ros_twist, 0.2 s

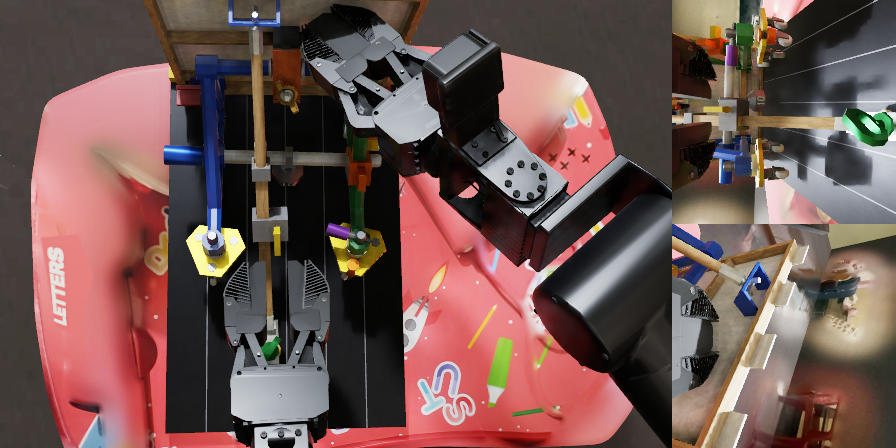R 567 -37 233, 73 57 -37, 61 -79 -1, 0. L 351 8 160, 86 2 -52, -3 100 0, 21. Camera 301 7 858, 14 -8 -99, -1 -100 8

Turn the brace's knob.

right_twist: {linear: {x: 0.000, y: 0.003, z: 0.001}, angular: {x: 0.00, y: 0.00, z: 0.00}}
right_gripper: {position: 0.000}
left_twist: {linear: {x: 0.003, y: -0.004, z: 0.005}, angular: {x: -0.01, y: 0.00, z: 0.00}}
left_gripper: {position: 0.023}
